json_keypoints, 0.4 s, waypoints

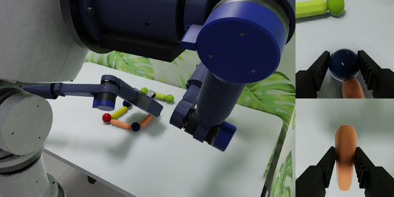R 515 -240 67, -1 -1 -100, -33 -94 1, 21. L 464 -32 23, 68 -18 -71, -26 -97 0, 35. Camera -346 -452 622, 75 41 -52, 48 -88 0
{"right": {"points": [515.3, -239.0, 186.7, 521.5, -220.4, 66.5, 508.0, -259.2, 66.8]}, "left": {"points": [382.0, -9.9, 108.4, 456.6, -58.2, 23.2, 470.8, -5.3, 23.3]}}

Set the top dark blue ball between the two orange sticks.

{"right": {"points": [531.9, -92.3, 182.3, 535.3, -74.2, 62.8, 531.0, -104.0, 62.0]}, "left": {"points": [381.4, -9.8, 107.9, 457.4, -52.8, 22.7, 468.8, -10.3, 22.8]}}
